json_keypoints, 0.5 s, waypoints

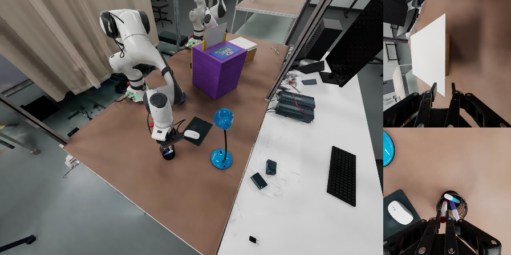R 532 -854 138, -2 0 -100, -49 -87 1, 14. L 369 367 209, 28 64 -72, -28 -66 -70, 37. Camera 856 -1144 861, -29 51 -81, 87 49 -1
{"right": {"points": [535.0, -853.8, 257.7, 540.8, -838.7, 137.6, 524.0, -868.7, 137.9]}, "left": {"points": [335.3, 290.0, 295.3, 360.7, 347.8, 189.4, 376.4, 385.3, 228.7]}}

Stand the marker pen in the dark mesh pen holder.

{"right": {"points": [530.7, -851.1, 255.7, 535.9, -842.4, 135.7, 526.2, -859.9, 135.7]}, "left": {"points": [335.8, 290.2, 295.7, 361.2, 348.1, 189.9, 376.7, 385.1, 228.7]}}
